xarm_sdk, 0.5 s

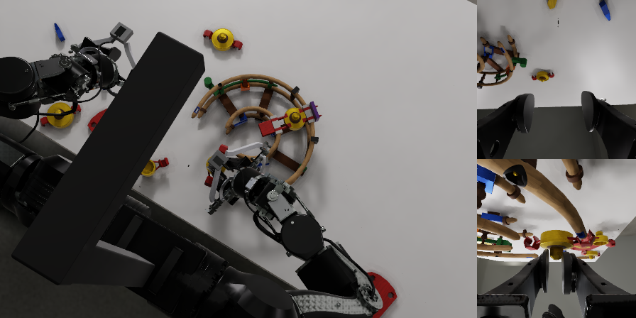R 206 50 87, 16 76 -63, -98 18 -3, 16. L 263 273 200, 57 -4 -82, 6 100 0, 63. Camera 38 -107 1193, 18 11 -98, 53 -85 0
right.set_servo_cartesian([206.1, 50.3, 87.0, -177.1, 50.6, -98.3])
right.set_gripper_position(159)
left.set_servo_cartesian([263.2, 272.5, 200.3, -180.0, 34.8, 176.4])
left.set_gripper_position(637)

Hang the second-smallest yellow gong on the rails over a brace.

right.set_servo_cartesian([211.1, 31.6, 84.9, -177.7, 50.5, -99.3])
right.set_gripper_position(0)
left.set_servo_cartesian([263.1, 272.4, 200.2, -180.0, 34.8, 176.4])
left.set_gripper_position(648)
